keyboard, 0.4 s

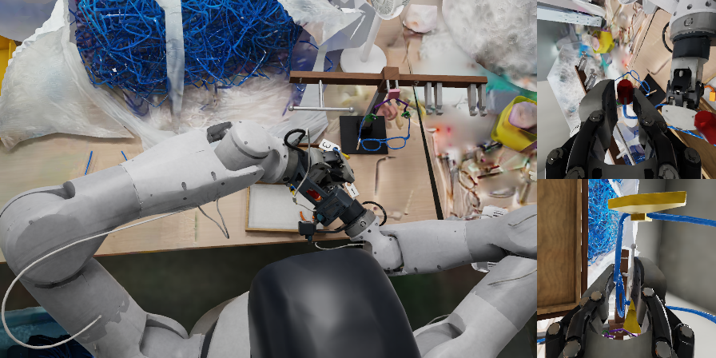R 103 937 360, -67 -23 71, -2 -95 -33, 17. L 156 817 301, 83 56 4, -51 78 -37, 16. Camera 1144, 0 94 34, 100 0 0

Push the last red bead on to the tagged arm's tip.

R> x17 L> d2 f5 w9 k1 x16
